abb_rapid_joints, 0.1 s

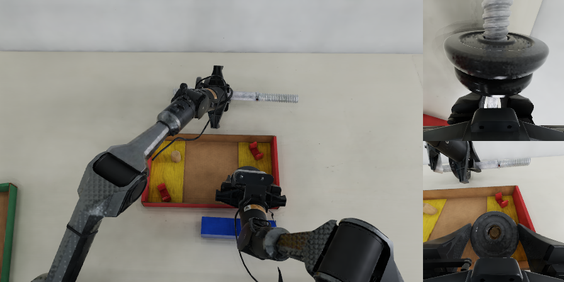R joints 59 108 -35 78 -42 -23, 296 -100 49, 76 -1 -65, -5 -100 -4, 93. L joints -32 146 -119 -8 25 -105, 551 -42 52, 56 -40 -73, 79 -3 62, 24. Camera 11 0 909, 42 0 -91, 2 -100 1
T_ROB_R: MoveAbsJ [58.8,107.9,-34.9,77.9,-42.0,-23.5], vmax, fine, tool0;
T_ROB_R: g_MoveTo 93.4;
T_ROB_L: MoveAbsJ [-31.7,145.5,-118.7,-8.0,24.8,-104.8], vmax, fine, tool0;
T_ROB_L: g_MoveTo 24.4;

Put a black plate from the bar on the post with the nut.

T_ROB_R: MoveAbsJ [58.8,109.9,-34.5,76.2,-43.1,-21.1], vmax, fine, tool0;
T_ROB_R: g_MoveTo 52.6;
T_ROB_L: g_MoveTo 0.0;
